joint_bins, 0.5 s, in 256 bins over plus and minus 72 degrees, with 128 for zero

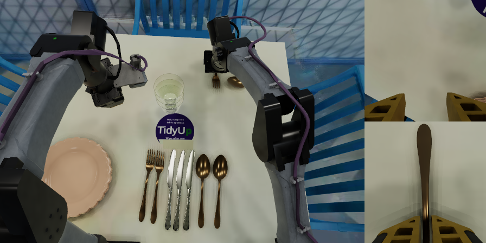R joints 16 148 126 -40 8 15, 588 -84 27, 49 0 -87, -1 -100 -1, 6. L joints -2 105 91 -62 0 67, 399 213 160, 26 -2 -97, -90 -36 -23, 34. Camera 93 25 698, 38 1 -92, 2 -100 0

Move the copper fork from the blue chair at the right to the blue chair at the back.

128 130 130 128 127 128 0 128 128 128 128 128 128 95
